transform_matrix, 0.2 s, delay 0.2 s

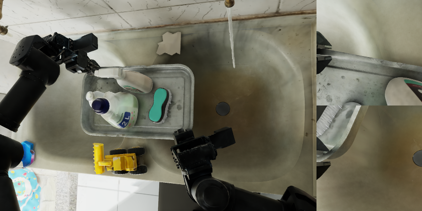R 281 4 246, 18 44 -88, -92 -23 -31, 11. L 516 335 249, -17 -19 -97, -96 -18 21, 12. Camera 307 -202 1077, 9 32 -94, 4 -95 -32
right matrix: 0.343 -0.921 0.184 0.281 -0.867 -0.234 0.441 0.004 -0.363 -0.311 -0.879 0.246; gripper: 0.011
left matrix: 0.217 -0.961 -0.171 0.516 -0.964 -0.183 -0.193 0.335 0.154 0.207 -0.966 0.249; gripper: 0.012

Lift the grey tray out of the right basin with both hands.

right matrix: 0.344 -0.924 0.169 0.278 -0.863 -0.240 0.444 0.004 -0.370 -0.298 -0.880 0.244; gripper: 0.033
left matrix: 0.221 -0.961 -0.166 0.517 -0.963 -0.187 -0.195 0.335 0.156 0.203 -0.967 0.249; gripper: 0.033
